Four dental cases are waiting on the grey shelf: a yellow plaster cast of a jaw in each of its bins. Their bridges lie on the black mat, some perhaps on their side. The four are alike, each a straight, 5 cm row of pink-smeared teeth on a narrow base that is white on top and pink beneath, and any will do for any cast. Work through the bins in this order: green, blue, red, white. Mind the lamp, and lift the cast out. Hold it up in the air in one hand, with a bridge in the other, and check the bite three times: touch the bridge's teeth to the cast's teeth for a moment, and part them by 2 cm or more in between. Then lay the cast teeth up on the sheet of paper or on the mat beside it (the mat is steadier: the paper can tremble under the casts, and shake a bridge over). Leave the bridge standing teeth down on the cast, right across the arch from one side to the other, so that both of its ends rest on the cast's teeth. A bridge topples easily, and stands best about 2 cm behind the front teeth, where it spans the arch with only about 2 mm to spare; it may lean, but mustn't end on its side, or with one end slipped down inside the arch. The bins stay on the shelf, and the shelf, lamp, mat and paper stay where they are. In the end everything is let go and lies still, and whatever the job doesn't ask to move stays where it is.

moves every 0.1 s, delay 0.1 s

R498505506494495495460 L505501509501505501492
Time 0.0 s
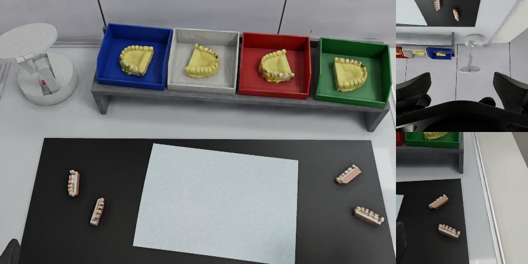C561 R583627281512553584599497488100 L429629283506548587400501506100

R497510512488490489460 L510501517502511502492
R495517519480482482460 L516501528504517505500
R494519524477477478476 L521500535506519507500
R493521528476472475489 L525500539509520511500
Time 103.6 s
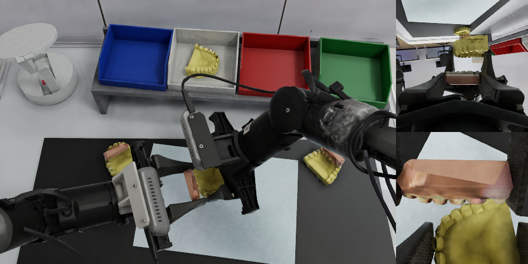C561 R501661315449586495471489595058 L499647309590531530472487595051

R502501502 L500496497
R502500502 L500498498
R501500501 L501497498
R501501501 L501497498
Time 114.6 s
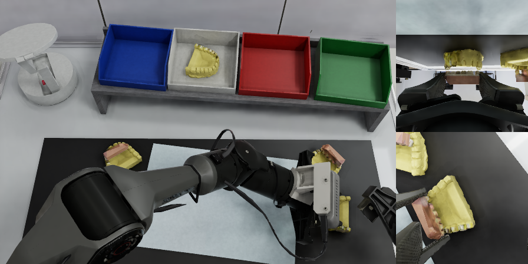C561 R574667300491591541573534441076 L562680308582555486517500599051

R503502500 L499502503
R504502500 L499502502
R504502500 L499502503
R503501500 L499502503
R503501501 L499502502
R503502500 L499502503
R503501500 L499502503
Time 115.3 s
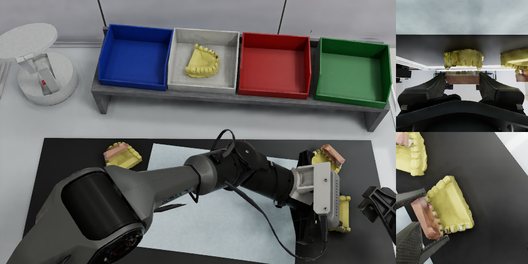C561 R574667300491591541573534441076 L562680308582555486517500599051

R502501501 L499502502
R502501500 L499502503
R502501501 L499502503
R503501501 L499503503500499499490
R503501501 L499503504
R503501501 L498504505
R502501500 L497505504
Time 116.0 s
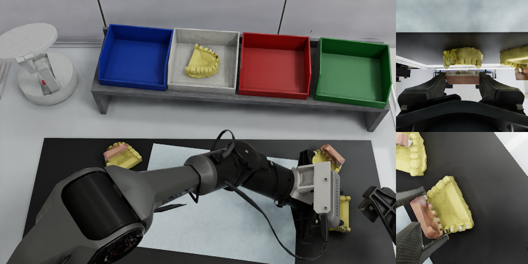C561 R574667300491591541573534441076 L562679308583554486517499599051

R502501501 L497505504
R502501501 L497504503
R502501501 L497504503
R502501501 L497504504
R503501501 L497504504
R503501501 L497504503
R502501500 L498504503
R502501501 L498504503
R502501501 L497504503
R503501500 L497504504
R503501501 L497503504
R502501501 L497503504
R502501500 L497503504
R502501501 L497504504
R502501501 L496505504
R502501500 L497505504
R503501501 L497504503
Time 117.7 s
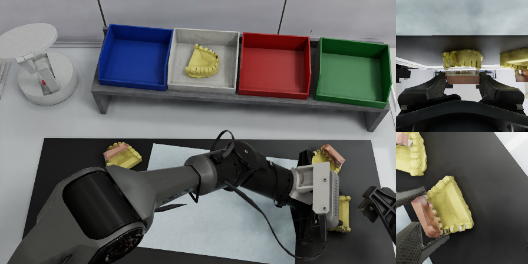C561 R574667300491591541573534441076 L562680309583554486517499599051

R503501501 L497504502
R502501501 L498503502
R502501500 L498503502
R502501501 L498503502
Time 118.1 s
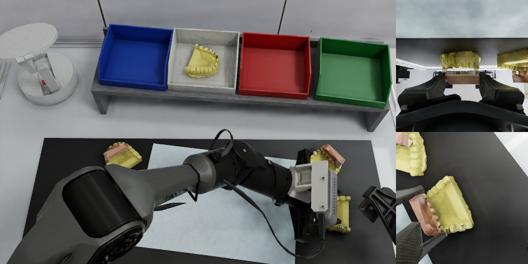C561 R574667300491591541573534441076 L562680309583554486517499599051

R503501501 L498503502
R502501501 L498503502
R502501501 L498503501
R502501500 L498503501
R503501501 L498503501
R503501501 L498503501
R502501501 L498503501
R502501500 L499502500
R502501501 L499502500
R503501501
R502501500
R502501501
R502501501
R503501501 L500496499
R503501501 L500490499
R502501501 L501491497
R502501500 L501491496501501500490
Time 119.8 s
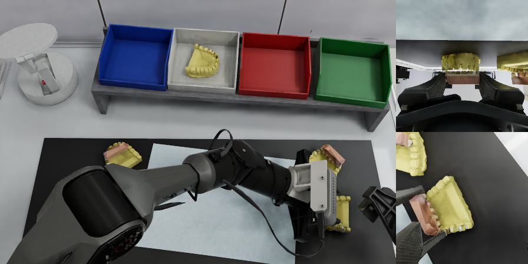C561 R574667300491591541573534441076 L561680309583554486516501599051

R502501500 L501492498
R503501501 L501492498
R502501501 L501492498
R502501501 L501492498
R502501501 L501492498
R503501501 L501493498
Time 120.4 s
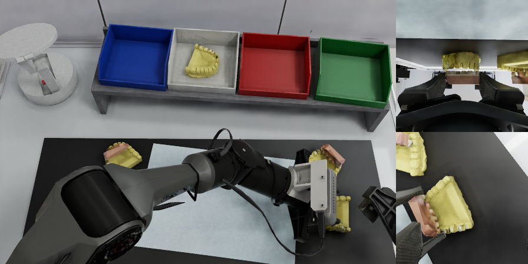C561 R574667300491591541573534441076 L561680309583554486516501599051

R503501501 L501494498
R502501501 L501497498
R502501501 L501498498
R502501501 L501499498
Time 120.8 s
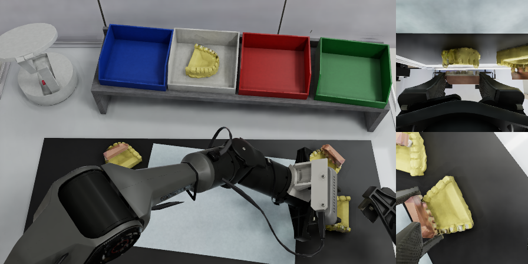C561 R574667300491591541573533441076 L561679309583554486517500599051

R502501501 L501499498
R502501501 L501498498
R503501500 L502498498
R503501500 L501499498
R503501501 L502498498
R502501501 L502498498
R502501501 L502498499
R502501500 L502498499
R502501501 L502500498
R502501501 L503501497
R502501501 L503502497
R502501501 L504502497
R502501501 L503502498
R502501501 L503502498
R502501501 L503502499
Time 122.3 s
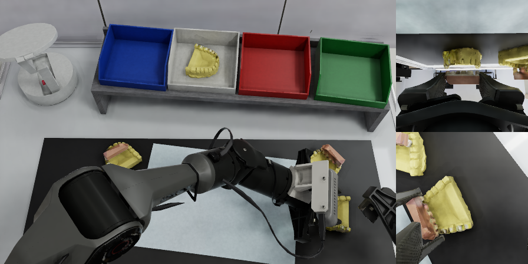C561 R574667300492591541574533441076 L561679308583554486518499598051

R502501501 L503502499
R502501501 L503502499
R502501501 L503502499
R502501501 L502502499
R502501501 L502502500
L501502501
L501502501
L501502501
L501502501
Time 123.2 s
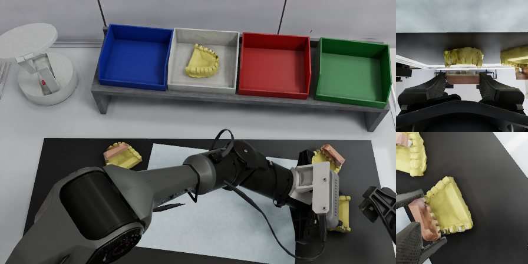C561 R574667300492591541574533441076 L562679308583554485518499598051

L501502501
L501502501
L501502502
L501502502
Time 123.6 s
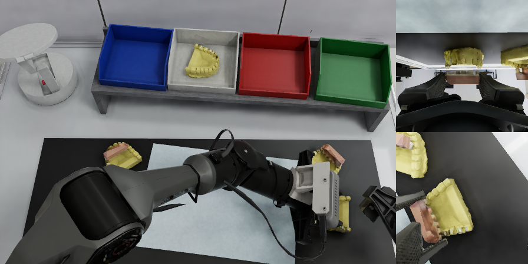C561 R574666301492591542574533442076 L562679308583554485518500598051

hold
hold
L501499501
L501498502
L501499501
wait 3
L499500502
L499500504500500499490
L499500504
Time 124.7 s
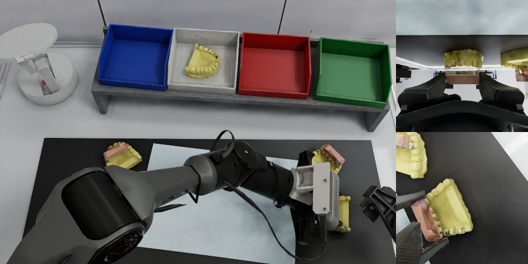C561 R574666301492591542574533442076 L562680308583554486517499598051

L498500504
L498500504
L498500503
L498499503
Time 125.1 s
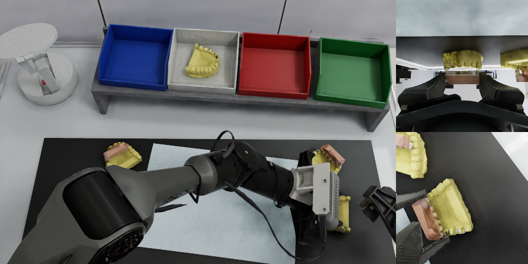C561 R574666301492591542574533442076 L562680308583554486518499598051

L498499503
L498499503
L498499503
L498499503
L498499503
L498499503
L498499501
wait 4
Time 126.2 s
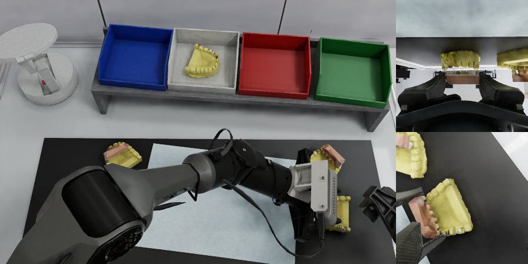C561 R574666301492591542574533442076 L561680309583554486517499599051

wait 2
L500501498
L501501497
L500501497
L500502496
L500502496
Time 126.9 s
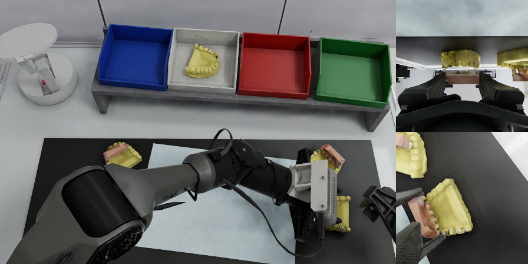C561 R574666301492591542574533442076 L562680309584553486517499599051

L501501497
L501501497
L501501497
L501500497
L501500497
L501500497
L501501497
L501501497
L501500497
L501500497
L501500497
L501501498
R498497503500503503516 L500502499
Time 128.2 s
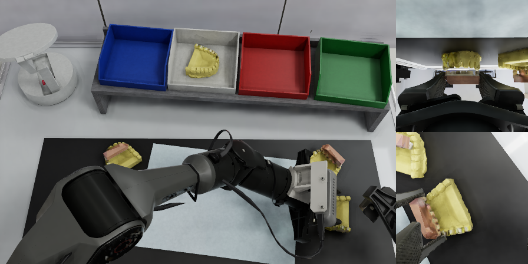C561 R574666301492591542574533442076 L562680309584553486517499598051

R495494506500507507516 L500504500
R491490510500511511509 L500503500
R488486514500514515500 L500503500
R486484516499516517500 L499503500500500500530
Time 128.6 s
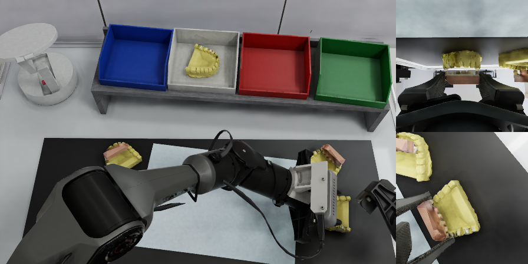C561 R573665303489590543566539436092 L562680309584553486517499598051

R485483517499516519500 L500503500500500500530
R483483518498516520500 L499503500500500500520
R482482518498516520500 L499504500
R481482518497515520500 L498496500
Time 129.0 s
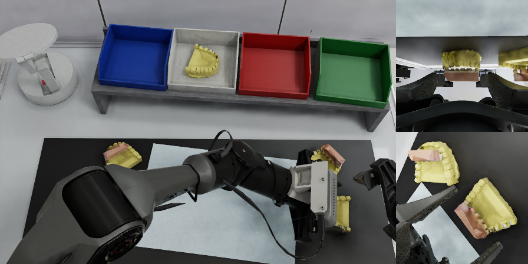C561 R569660308479587545546549426092 L562680309584553486517499598080

R480481517497513520500 L497487500
R477481516497510519500 L496476500
R475481515497507519500 L495466500
R472482513497502517500 L480470501496499505463
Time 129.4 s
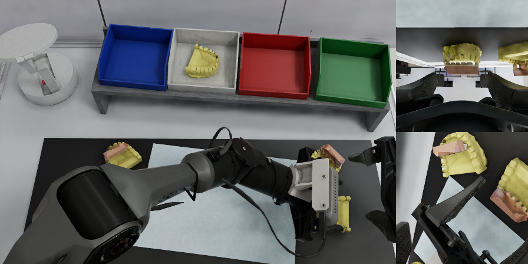C561 R564656313469584545525553419092 L561674309584553486517499599080

R469482511497498516500 L465479501492497510463
R465483508498494515500 L447491502487494517476
R463483507498492514500 L435499505484490521495
R461483505499490514500 L426504505481486524500
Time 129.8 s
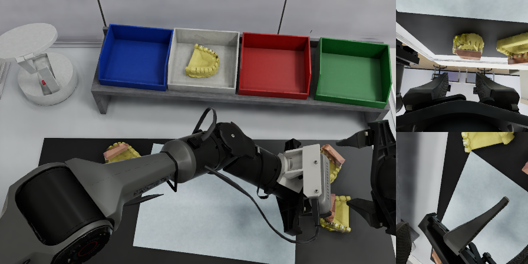C561 R555652316456579542519554418092 L548668308577562483511513598043

R461483505499489514500 L421506504480483526500
R460483504500489514500 L417508503481478527500
R459482504500488514500 L414509502482475528500
R459481503500488514500 L411510503484472528500
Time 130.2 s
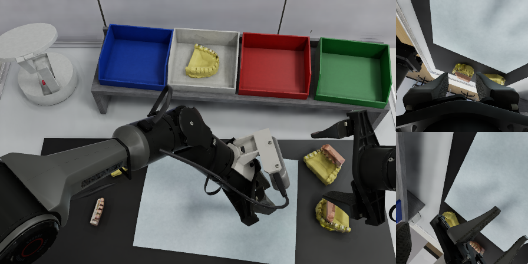C561 R544648318442573536520556420092 L522669310560578483482534593043

R460481503500489513500 L410510503485470529500
R461481502500489513500 L409509503488467528500
R461481502500489514500 L409509503490465528500
R462481501500489514500 L410508502494464527500
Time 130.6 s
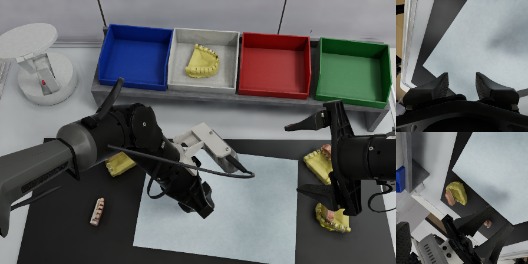C561 R534644319430566529522558422092 L493671310538591487442535573043

R462481500500490514500 L412508502496463527500
R464481500501491513500 L416506502499464525500
R466481500501491513500 L420505502501465523500
R470482500501492511500 L430504502503470520500
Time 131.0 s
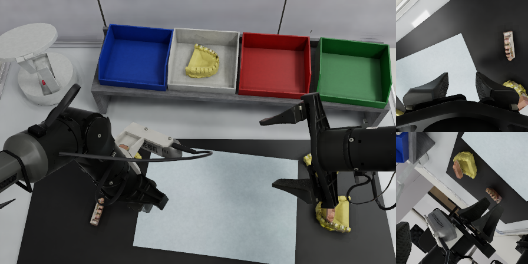C561 R524641320421557523522561424092 L466673310515599495411516542043

R473483500501493510500 L439503502504474517500
R481486499500495508500 L461502502503484511500
R487489499500496506500 L479500503502492506500
R491491499500497504500 L491500503502498503500
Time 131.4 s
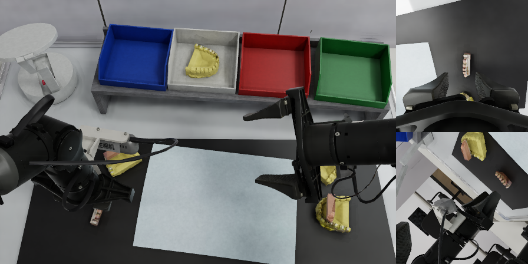C561 R519639320417552520521562425092 L452674310502600499402502521043

R493491499501498503500 L495500502
R493491498501498503500 L496500502
R494492498501498503500 L496500502
R494492499501498503500 L497500503
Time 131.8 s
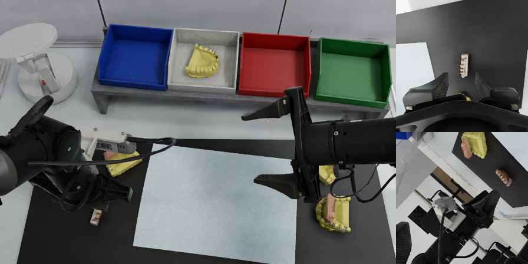C561 R519639320417552519521562425092 L452674310501600499402502521043

R494492499501498503500 L497500503
R494492499500498503500 L497500503
R494492499500498503500 L497500503
R494492499500498503500 L497500503
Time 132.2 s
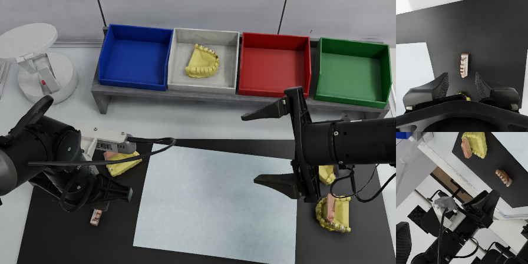C561 R519639320417552519521563425092 L452674310501600499402501521043

R494492499500499503500 L498500502
R494492499500498503500 L498500501
R494492499500498503500
R494492499500498503500
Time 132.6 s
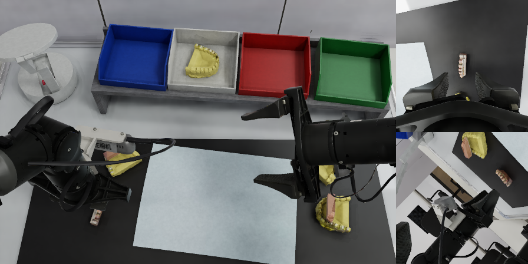C561 R518639320417552519521563425092 L451674310500600500402500521043

R494492498500499503500
R494492498500498503500 L500514501
R495493498500499503500 L500528502
R495493499500499503500 L500536502
R496494499 L500537503500499500500
R496494499 L500530503
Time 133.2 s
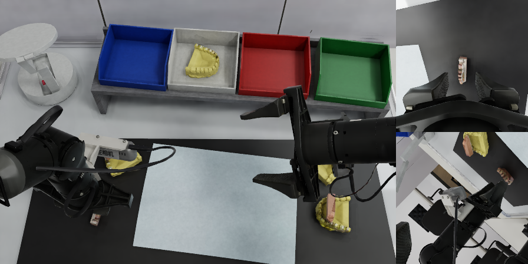C561 R518638320416551519521563425092 L451682310500600500402500521043

R496495499 L500523503
R496495499 L500516502
R496495499 L500511501
R496495499 L500507500500499500482
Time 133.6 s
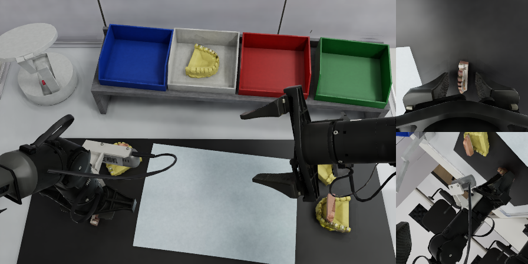C561 R518638320416551519521563425092 L451687310501600501402500521043

R496495499 L500505500500499500482
R496495499 L499505500499499500491
R497496499 L499504500
R497496499 L499504500
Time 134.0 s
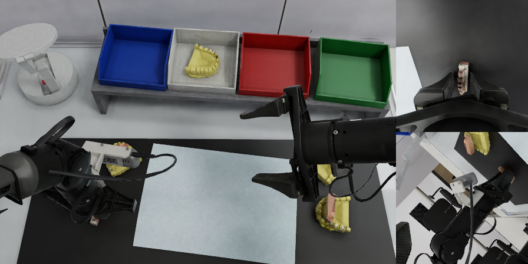C561 R518638320416550519520563425092 L451688310501600501402501520026

R497496499 L500504500
R497496499 L500504500499500500481
R497496499 L500504500499501500481
R497496499 L500503500499501500491
R498497499 L500504500499500500491
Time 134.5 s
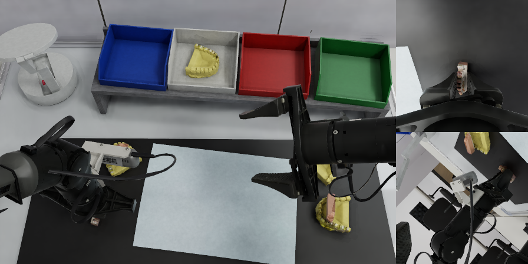C561 R518637320415550519520563425092 L451688310501600501402501520016

R499498500 L500504500499500500491
L500498500
L500492500
L500483499
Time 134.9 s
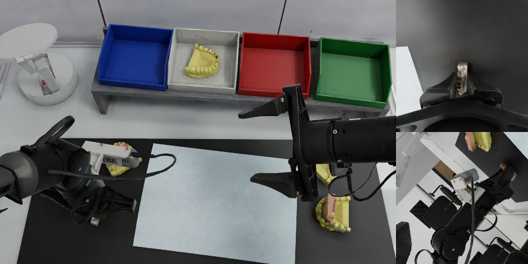C561 R517637320415549519520563425092 L451688310501600501402500520016

L501474501
L513470509509501497490
L525470516518501494490
L540470523527501488490
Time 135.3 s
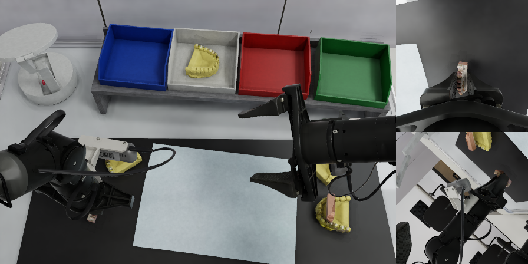C561 R517637320415549519520563425092 L453679312503600507402501520016

L549470527532502484490
L556468527534503478490
L561465526534504473490
L565460521531506468490
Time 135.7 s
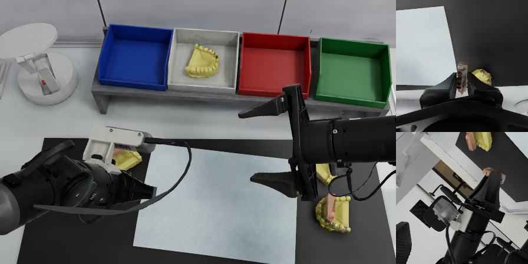C561 R517637320415549519520563425092 L469670319523588541404513525016

L568456517527509464490
L567453511522511461490
L566451506517513458490
L562452498510515458490
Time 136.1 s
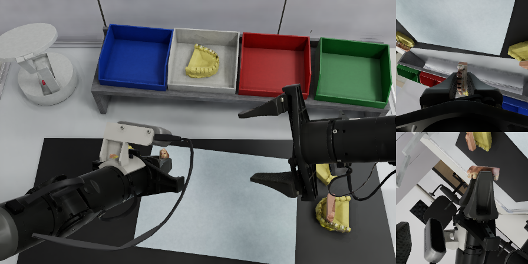C561 R517637320415549519520563425092 L490657324558558557419541541016

L556455494505516460490
L545461493500516464490
L538465492498516468490
R492504501 L525475496499511479490
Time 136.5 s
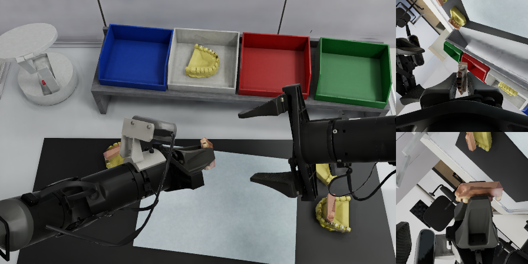C561 R517637320415549519520563425092 L506645321584528546449568552016

R484507503 L514484499500506488490
R479510505 L506492501501502495490
R478512508501501500500 L503495503
R481510507 L503496503
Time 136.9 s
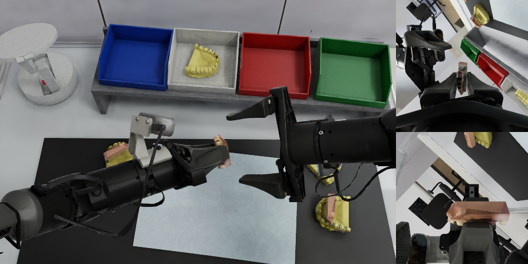C561 R511639320414548517521563425092 L509642320589521541458573554016

R485508506 L503496503
R492505505 L503496503
R497503504 L502496503
R500502503 L502496504
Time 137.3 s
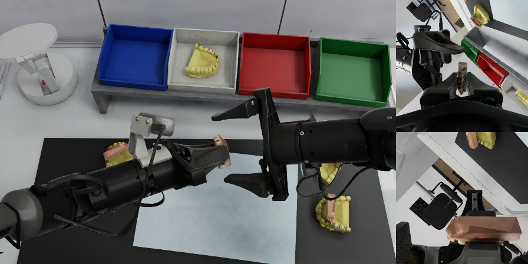C561 R507641322414548517520563425092 L509642320589521541458573554016

R500501502 L502497503
L502497503
L502497502
L502497502
L502498502
L502498502
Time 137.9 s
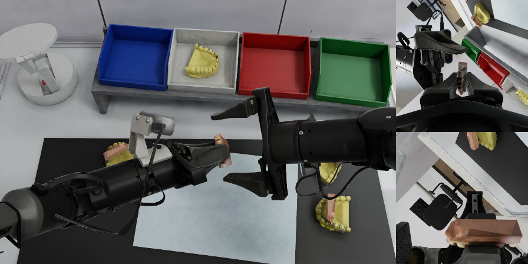C561 R507641322414548518520564426092 L509642320589521541458573554016

L501498502
L501497503
L501497503
L502498502
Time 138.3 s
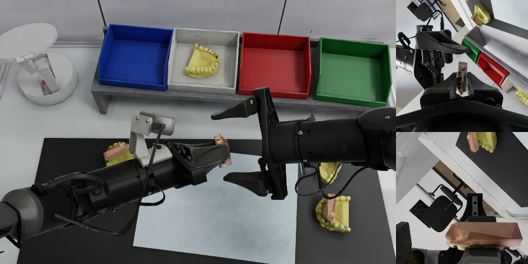C561 R507642322415549518520564426092 L509642320589521541458573554016

L502498502
R500503499500501500468 L502498502
R500505498499501501468 L501498502
R500505498499501501482 L501498502
R500505497 L501498501
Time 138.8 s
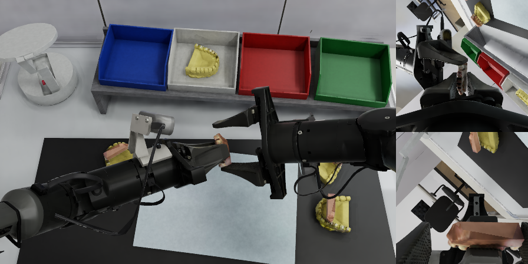C561 R507641323414548520519564426061 L509642321589520542458573553016

R501505497 L501499501
R501505496 L501499501
R501505496499499499479 L501499501
R501505496499499499479 L501499501
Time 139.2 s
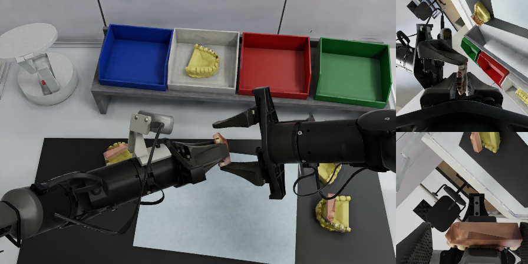C561 R507642322414548519519564425052 L509641321589520542458573554016

R501503498499500499489 L502500500
R501503498499500500490 L502500500
R501503498499500500490 L502500500
R501503498
R501503498 L502499500500500500529
R501503498 L502499500500500500529
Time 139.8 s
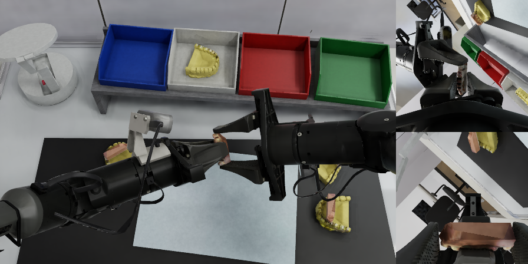C561 R507642322414548519519564425051 L509642321589520542458574553023

R501503498 L502499500500500500521
R501503498
R501503498
R501503498
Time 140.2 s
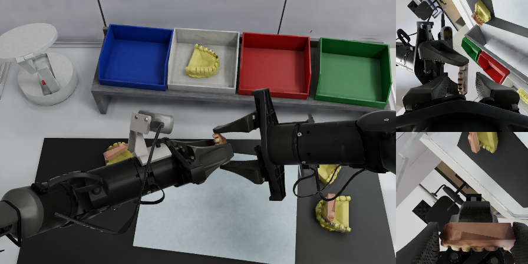C561 R507642322414548519519564425051 L509641321589520541459573554044

R501502498
L494500498
L488499495
L478497490
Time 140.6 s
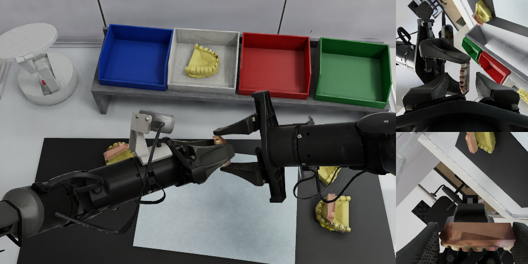C561 R507643322415548519519563425051 L509641321589520541459573554044

L471495486
R504499501507496497490 L472496494501498504532
R509498503515492494490 L476499504502496507532
R514497503524487490490 L480503517502493511518
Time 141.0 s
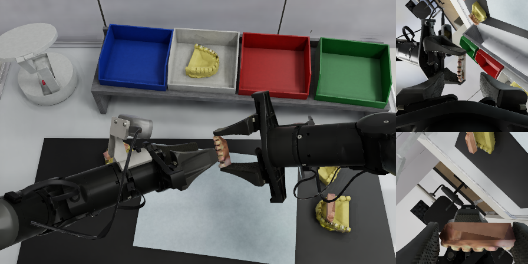C561 R508644322415549519522566428051 L501640320587522544455572553073

R516494504530484488490 L481508526501491514500
R515491504535479486490 L486507533502490516500
R514489504538476485490 L490507537502490517500
R511488504540473485490 L495508539502490518500
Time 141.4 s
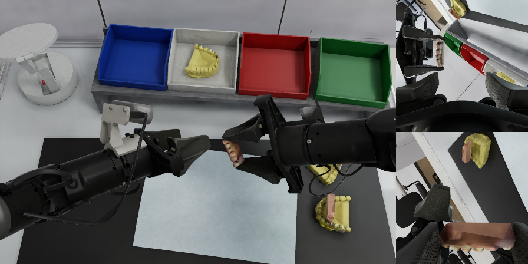C561 R513643322419555519545580460051 L496642329578534553439562549075

R509488503541471485490 L499512539501491520500
R506488503542469484490 L502513539501491521500
R505487502543468484490 L502513539502491521500
R505487502543466484490 L503512538502490521500
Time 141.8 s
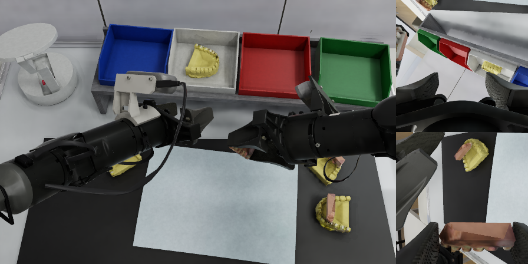C561 R515641323423561518563577513051 L497645343563548561423546544075

R504487501542465484490 L503511538502490521500
R503488501541465485490 L503510537501489520500
R503488501541465485490 L502510536501488519500
R502487501540465485490 L501509534501488518500
